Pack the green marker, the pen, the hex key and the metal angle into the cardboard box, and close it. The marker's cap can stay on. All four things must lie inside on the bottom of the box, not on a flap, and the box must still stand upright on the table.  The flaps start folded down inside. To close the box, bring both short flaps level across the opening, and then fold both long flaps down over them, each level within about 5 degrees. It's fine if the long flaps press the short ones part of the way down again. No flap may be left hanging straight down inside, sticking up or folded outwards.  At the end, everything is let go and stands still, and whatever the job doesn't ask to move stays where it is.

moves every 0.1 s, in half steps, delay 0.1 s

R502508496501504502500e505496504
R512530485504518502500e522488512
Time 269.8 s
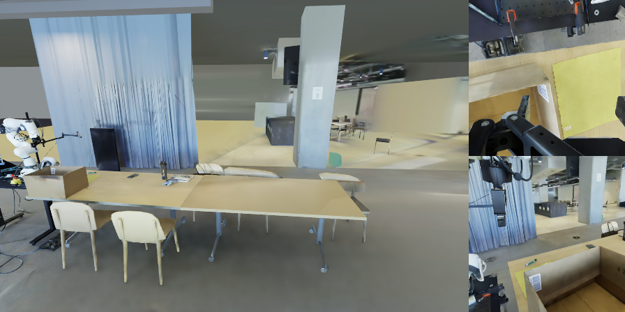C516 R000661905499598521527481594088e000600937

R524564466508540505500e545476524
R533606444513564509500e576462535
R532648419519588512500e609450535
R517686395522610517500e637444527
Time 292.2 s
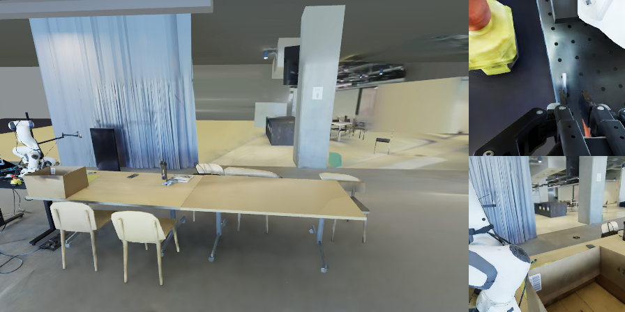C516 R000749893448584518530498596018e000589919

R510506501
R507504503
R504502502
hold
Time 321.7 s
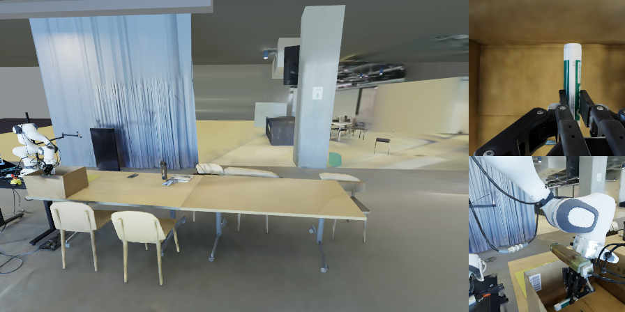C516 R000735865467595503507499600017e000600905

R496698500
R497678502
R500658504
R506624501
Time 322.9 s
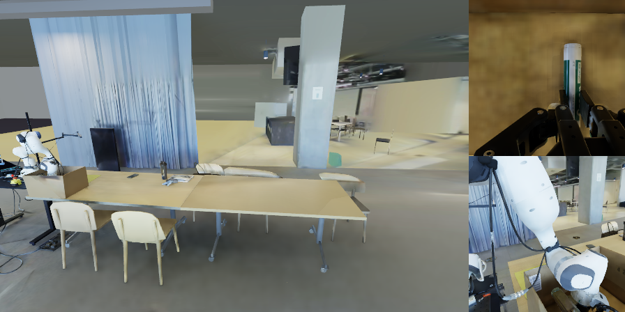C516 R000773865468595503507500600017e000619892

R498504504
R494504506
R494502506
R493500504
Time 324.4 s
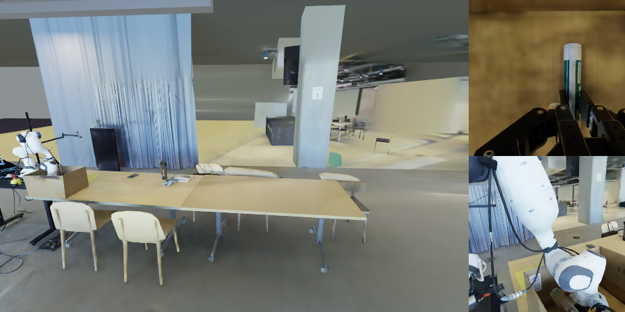C516 R000773865469595502508500600017e000619892

hold
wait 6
R500500500500500500516
R500500500500500500516
R500500500500500500516
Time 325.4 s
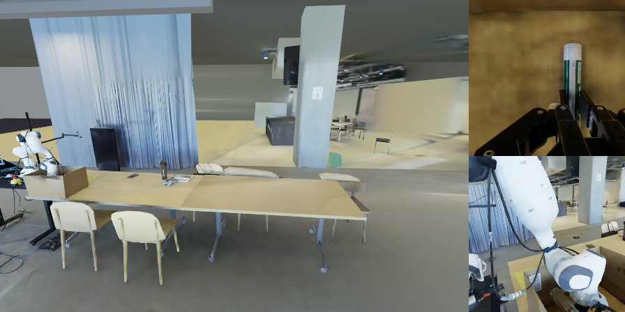C516 R000773865469595502508500600024e000618892

R500500500500500500509
hold
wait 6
R500462500
R500424500
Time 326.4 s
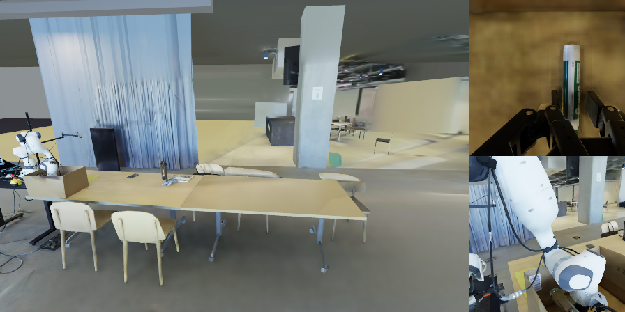C516 R000773865469595502508500600033e000617893

R498372501
R497332502
R494306506
R490298511
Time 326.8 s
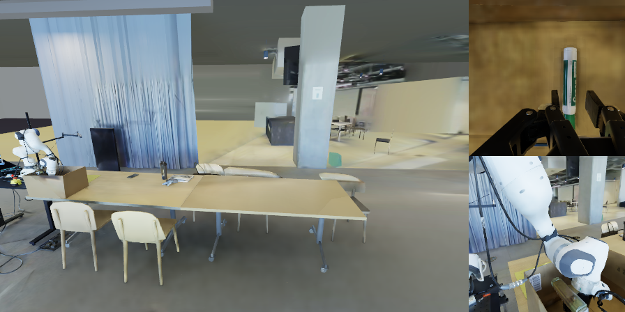C516 R000754864469595501508502600033e000608898

R490300514504500500506
R490304518507500500506
R489312528507502500507
R493314538508502502500
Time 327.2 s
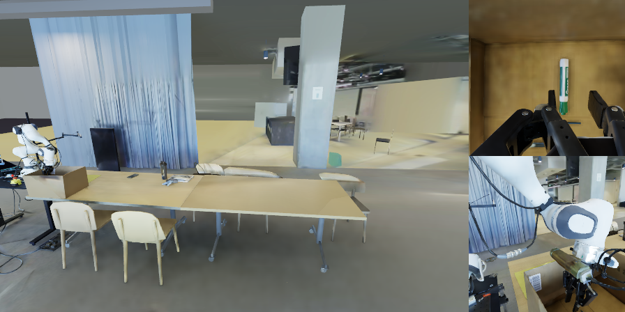C516 R000725864468595500509503600039e000597909

R494324563509506504500
R496332585510508505500
R494358619513512509505
R491380645514516510505
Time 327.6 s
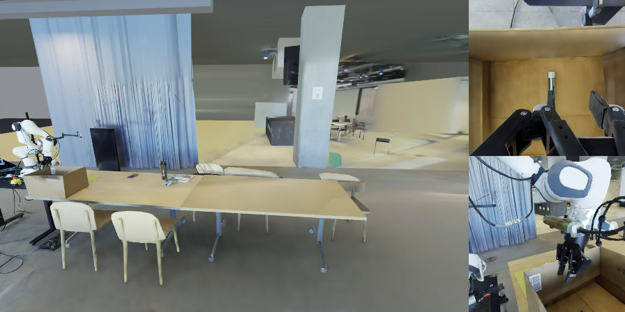C516 R000700873464593503512502599042e000591919

R490416669513522513506
R487442683512524516500
R485468691513526518500
R480484694514528519500
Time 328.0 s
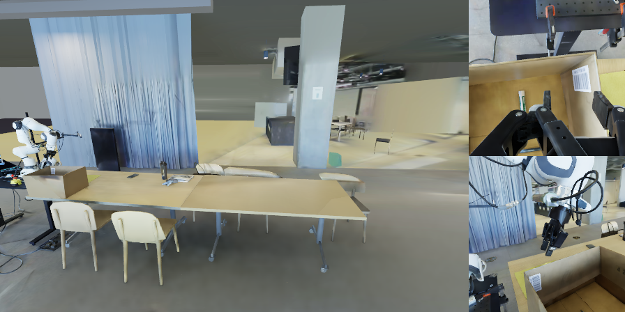C516 R000688897457590511522499598048e000589928

R476494695514528519500
R474496693513528520500
R473494694512528519506
R473490694512528519506
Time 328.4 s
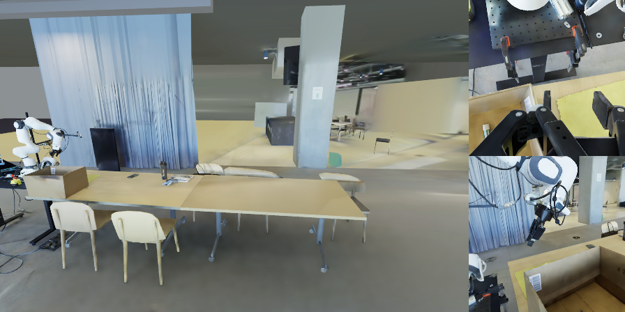C516 R000689925449584521535498594049e000589932

R472490697512528519507
R471488695512528519500
R470500693512528519500
R468508690513528520500
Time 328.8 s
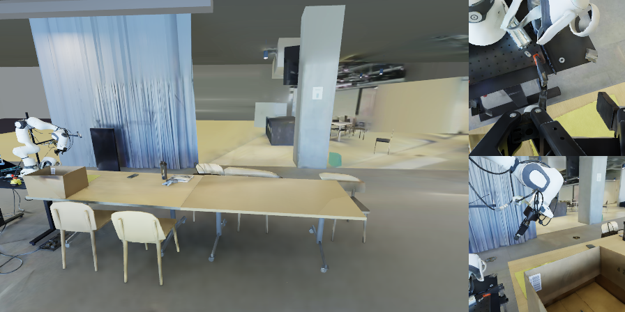C516 R000689953444577530547499588056e000589936

R464538680512526519500
R465564670512526516500
R465602644510522513500
R464628624512520511500
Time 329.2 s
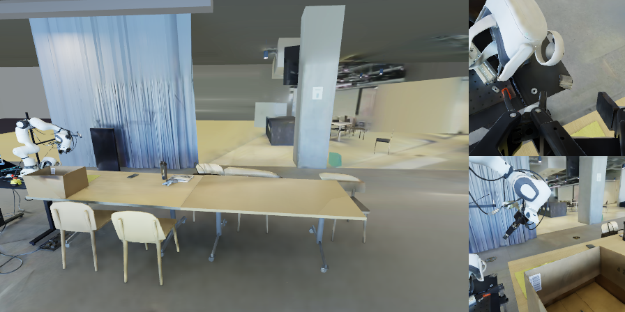C516 R000697976441572538555501583056e000589938

R466650592511516510500
R468662570511514510500
R472670550510512508500
R474672542510510505500
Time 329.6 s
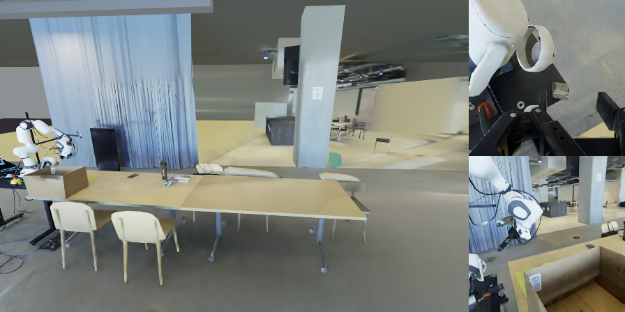C516 R000721984441570541559503580056e000592935

R474672538512506504500
R472672534511504503500
R469646541509502504500
R464620548508500502500
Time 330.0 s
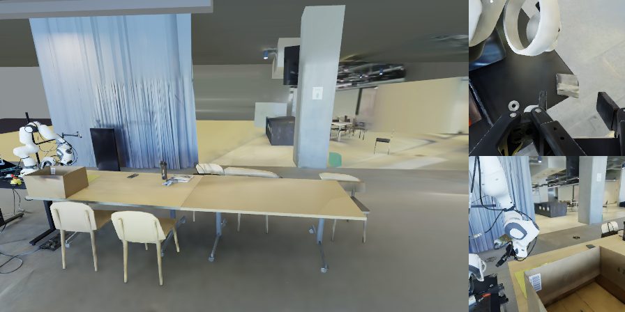C516 R000745987442569544562502579056e000599929

R479578542507500503500
R494544532
R510520520
R519510512
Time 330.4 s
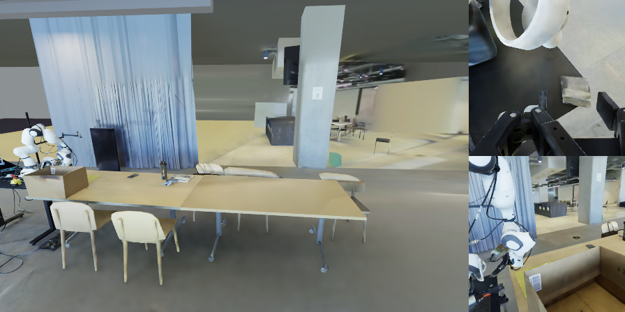C516 R000754991440566545561502579056e000605926

R522506510
R521506511
R519506512
R512504511
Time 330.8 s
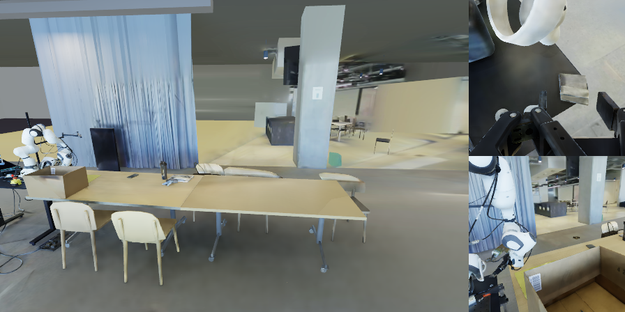C516 R000754991441567545561501579056e000606926

R506504510
R501502506
hold
hold
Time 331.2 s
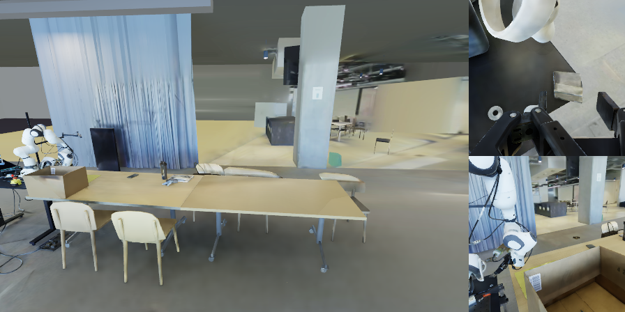C516 R000755992441567545561500579056e000606927

hold
hold
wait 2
R498502504
R493506507
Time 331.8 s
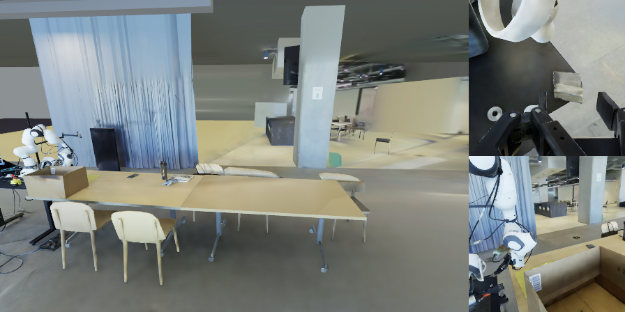C516 R000755992441566546561500579056e000607927

R491508508
R487512510499502498500
R486514511
R483514511
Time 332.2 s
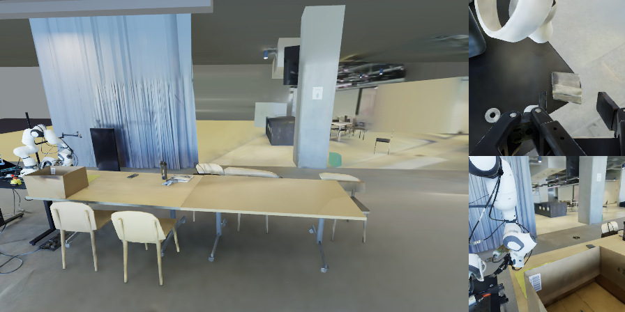C516 R000756993442566547562500578056e000607927

R480514510
R478516509
R479514508499502498500
R478514509
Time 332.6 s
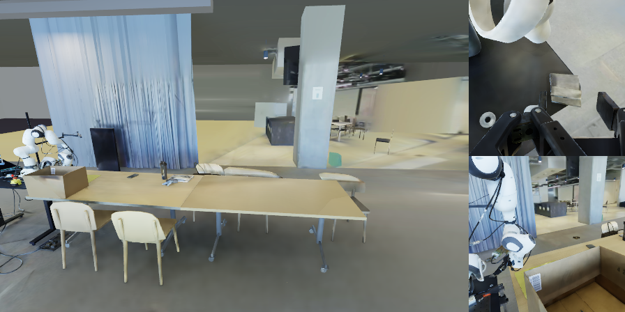C516 R000757994442567547563500578056e000609927

R478514509
R479512508
R478512509
R478514509
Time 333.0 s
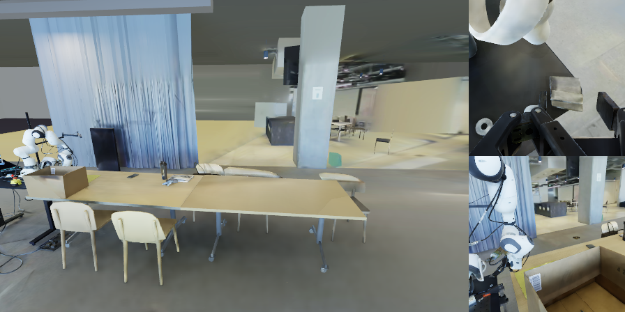C516 R000759996442567548563500577056e000610927

R478512509
R479512508
R481512507
R483512503
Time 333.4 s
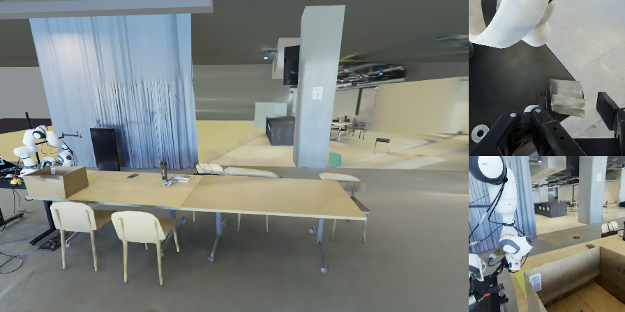C516 R000761997442567547563500577056e000611927

R485510502
R487510501
R488508500
R488508500
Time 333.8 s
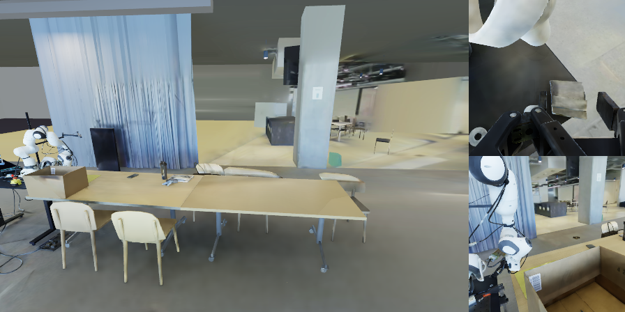C516 R000762997442567548564500577056e000612927

R490508499
R490510499
R490510499
R490510499
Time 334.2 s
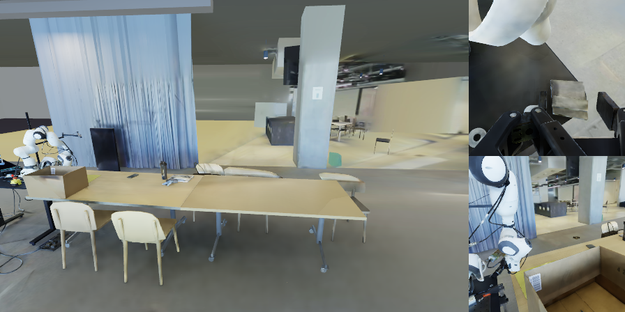C516 R000763997443567548564500577056e000612927

R492510498
R492510498
R493512497
R500500500500500500500
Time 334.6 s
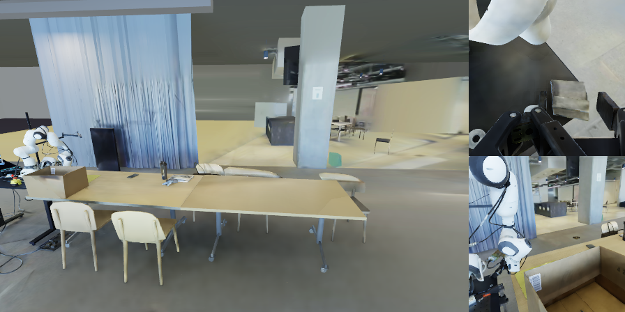C516 R000763998443566548564500577056e000613927

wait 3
R500498500
R500494500
R500494500500500500460
R500494500500500500460
R500496500500500500460
R502496499500500500460
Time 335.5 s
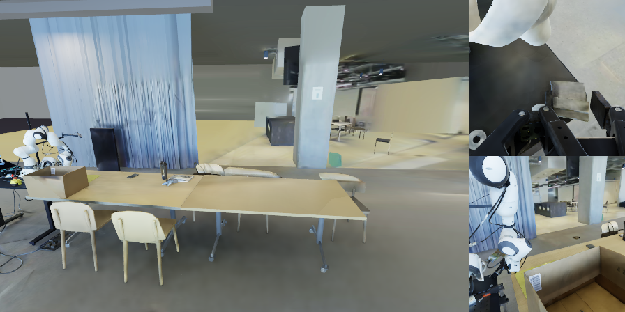C516 R000762998442566548564500577037e000613927

R501490497499500498463
R501490497499500498463
R501492497499500498463
R501492497
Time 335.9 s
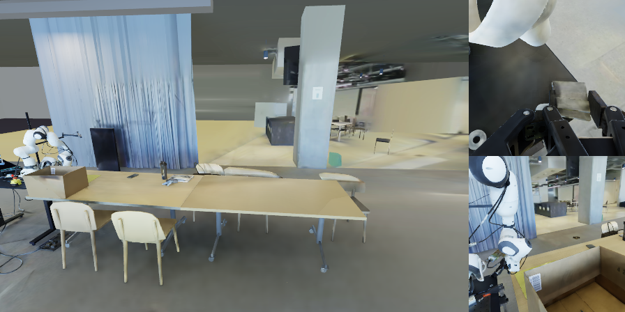C516 R000762998442566548564500577037e000612927

R501492497
R501492497
R501492497
R501492497
R498492497
R496492498
R493494497
R492496495
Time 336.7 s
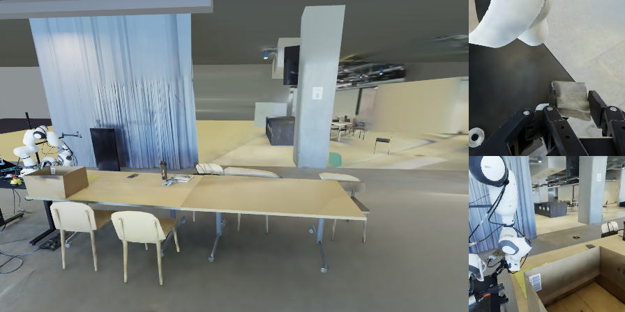C516 R000762998443567548564499577037e000612927

R492498495
R495500496
hold
hold
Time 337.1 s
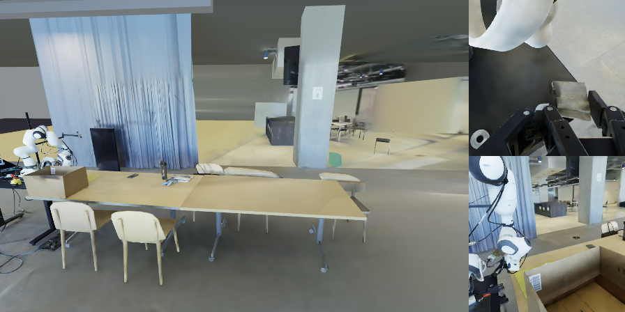C516 R000761997443567547564500577037e000611927

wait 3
R512486493
R524474482
R523474483
R519478486
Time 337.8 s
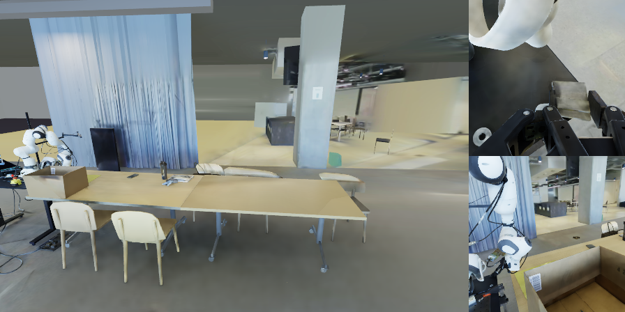C516 R000760996443567548564499576037e000610927

R512488493
R505494497
hold
hold
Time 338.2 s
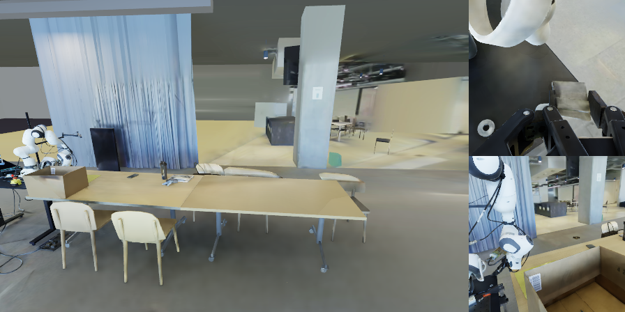C516 R000758995444567548565499576037e000608927

hold
hold
R504500500
R504500500
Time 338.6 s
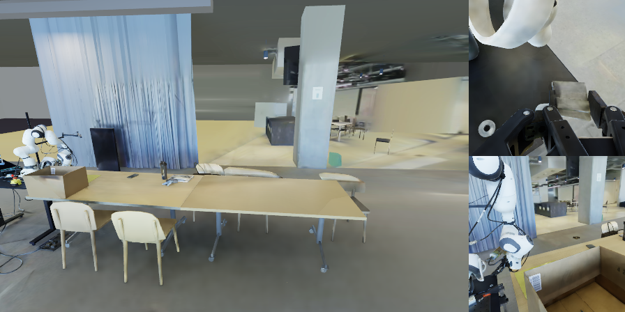C516 R000758995443567548563499577037e000608927

hold
hold
hold
hold
